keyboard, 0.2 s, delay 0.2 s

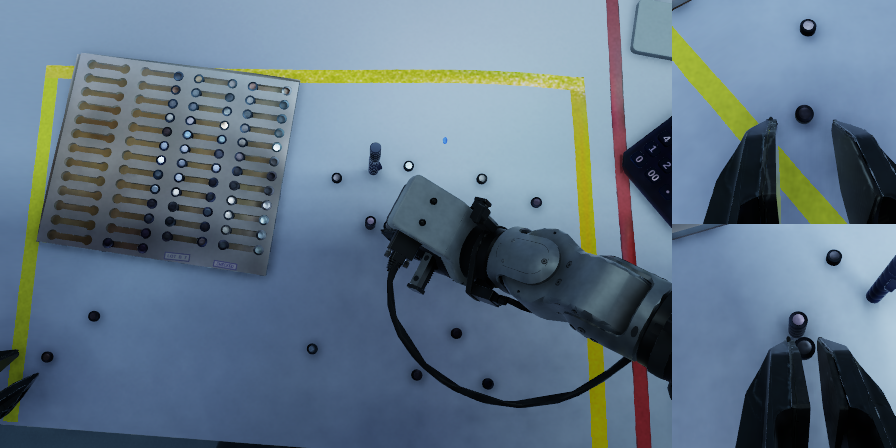R 40 650 121, -65 68 34, 47 1 88, 10. L -322 659 -15, 51 68 53, 72 0 -69, 25. Camera 689, -3 98 19, 100 3 0

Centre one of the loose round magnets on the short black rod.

R> x10 L> a1 r1 w1 x1
